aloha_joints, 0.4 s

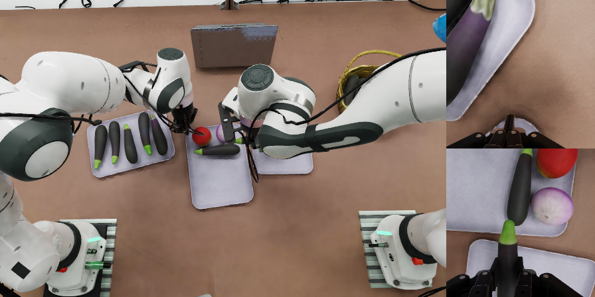R joints 27 19 31 -121 -16 133 -32, 313 -50 134, 0 -4 -100, 98 18 -1, 26. L joints -38 26 -1 -122 -14 136 -83, 384 176 28, -24 1 -97, 78 -60 -20, 0. Camera -28 45 1025, 32 0 -95, -2 -100 0
[-0.656, 0.462, -0.016, -2.132, -0.239, 2.382, -1.441, 0.00, 0.474, 0.323, 0.540, -2.104, -0.274, 2.323, -0.558, 0.29]

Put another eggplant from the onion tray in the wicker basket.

[-0.659, 0.477, -0.016, -2.127, -0.237, 2.387, -1.443, 0.00, 0.384, 0.178, 0.540, -2.258, -0.265, 2.347, -0.700, 0.00]
